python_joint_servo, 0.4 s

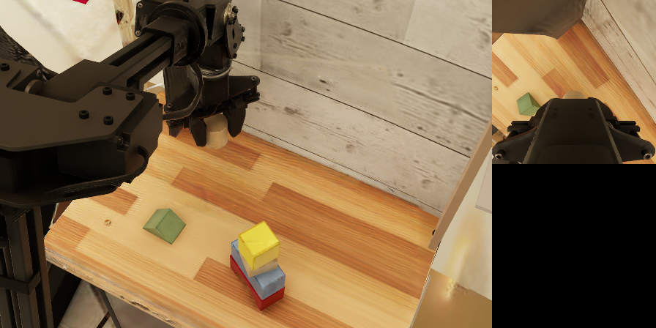R joints 9 21 8 1 63 -42, 350 52 90, -2 0 -100, 75 -66 -1, 27. Camera -12 -155 636, 51 24 -83, 43 -90 0
arm.servo_j([0.151, 0.372, 0.132, 0.021, 1.091, -0.731])
arm.gripper.move(0.027)

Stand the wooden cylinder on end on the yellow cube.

arm.servo_j([0.002, 0.056, 0.314, 0.014, 1.207, -0.854])
arm.gripper.move(0.017)
